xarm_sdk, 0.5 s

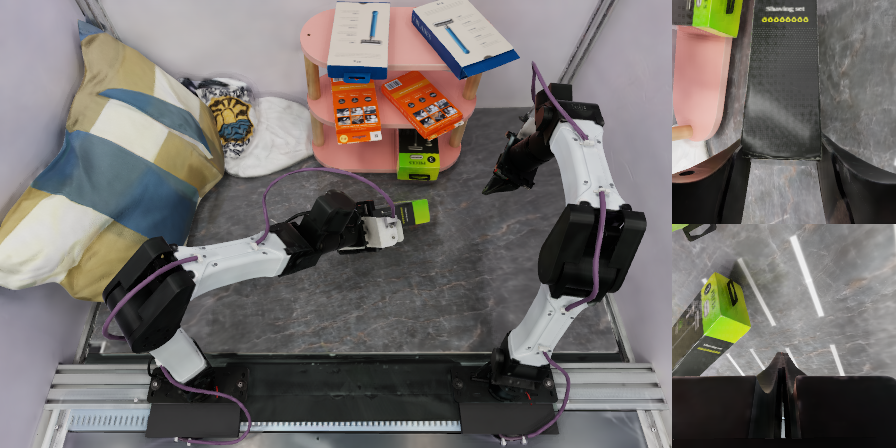R 366 -299 174, 27 29 -92, -37 -85 -38, 0. L 309 -30 129, 54 -63 -56, -80 -17 -58, 49. Camera -175 -3 944, 51 3 -86, 0 -100 -3
right.set_servo_cartesian([366.1, -299.1, 174.3, -157.7, -6.9, -26.5])
right.set_gripper_position(0)
left.set_servo_cartesian([308.7, -29.7, 128.7, -134.2, -36.4, -109.4])
left.set_gripper_position(491)

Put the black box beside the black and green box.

right.set_servo_cartesian([366.1, -299.1, 174.3, -157.8, -6.9, -26.5])
left.set_servo_cartesian([327.5, -13.3, 176.1, -108.4, -13.1, -103.4])
left.set_gripper_position(343)
